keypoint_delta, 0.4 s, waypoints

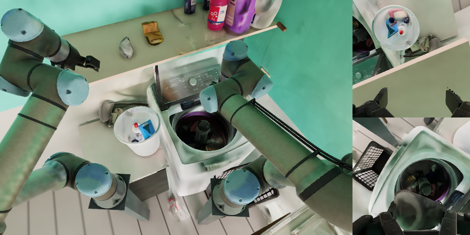R 208 726 539, 5 100 8, -84 -1 54, 61. L -353 539 561, 2 88 47, -100 0 6, 88. Camera 603, 0 85 53, 100 1 0

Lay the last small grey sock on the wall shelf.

R451372553471499525540501481
